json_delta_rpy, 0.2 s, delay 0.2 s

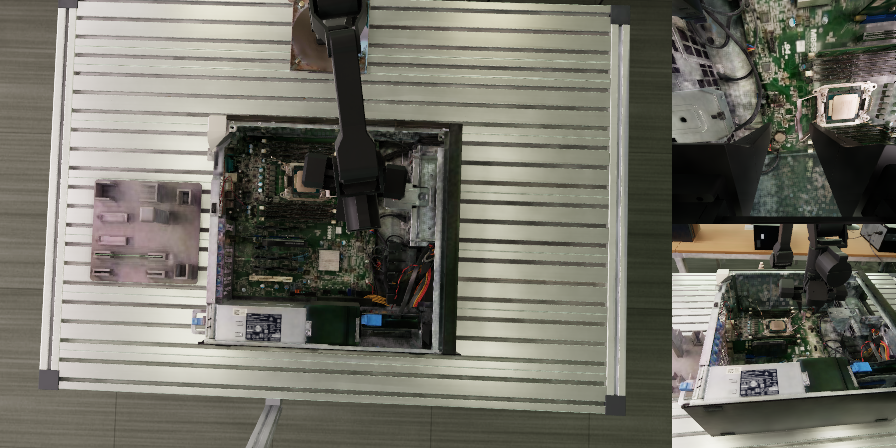R 325 23 94, 0 0 -100, -20 -98 0, 44. Camera 467 -20 1399, -5 0 -100, 6 100 0

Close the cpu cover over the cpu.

{"arm": {"position": {"x": -1.4, "y": -9.5, "z": -4.4}, "rotation": {"roll": 0.0, "pitch": 0.0, "yaw": 2.7}}}
